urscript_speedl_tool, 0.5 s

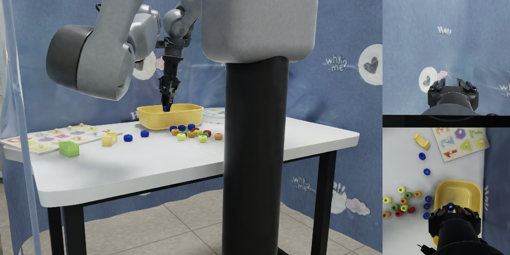R -92 199 1208, -12 99 -3, -58 -4 82, 27. L -375 -35 973, -90 8 43, 43 0 90, 39. Camera 268, 0 22 98, 100 0 0

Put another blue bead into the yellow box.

speedl(in_tool([0.002, 0.006, 0.081, 0.02, 0.00, -0.05]), a=5) # right
rq_move(225) # right
speedl(in_tool([0.000, 0.000, 0.000, 0.00, 0.00, 0.00]), a=5) # left
rq_move(142) # left
